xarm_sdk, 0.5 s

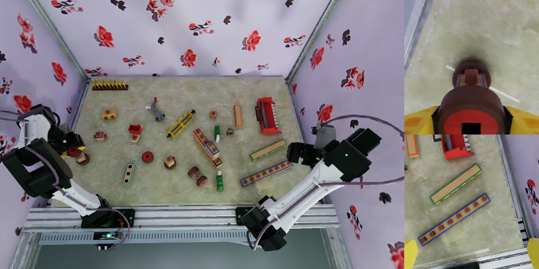R 151 -410 280, 51 -9 -85, -19 -98 0, 93. L 258 468 86, -1 -1 -100, 51 -86 1, 51. Camera -121 -44 912, 48 -3 -88, -2 -100 2
right.set_servo_cartesian([150.7, -409.9, 280.3, -179.7, -31.5, -11.0])
right.set_gripper_position(850)
left.set_servo_cartesian([258.2, 467.8, 85.5, 179.6, 1.0, 30.9])
left.set_gripper_position(462)

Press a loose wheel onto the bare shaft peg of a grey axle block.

right.set_servo_cartesian([150.8, -409.9, 280.1, -179.7, -31.5, -11.0])
left.set_servo_cartesian([254.1, 465.2, 85.9, 179.8, 4.2, 31.4])
left.set_gripper_position(79)
